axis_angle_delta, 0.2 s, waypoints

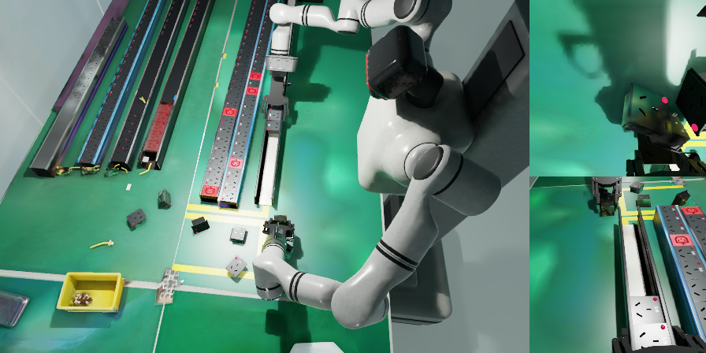R 322 -262 70, 1 57 -82, 100 -1 0, 61. L 266 131 43, -3 -70 -72, 100 -3 -1, 48. Camera 262 546 1014, 6 -51 -86, -99 -11 0

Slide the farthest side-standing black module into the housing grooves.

right gripper: 2.1
left position: 0.0 0.0 0.0; rotation: -0.22 0.30 0.93 0.1; gripper: 0.5
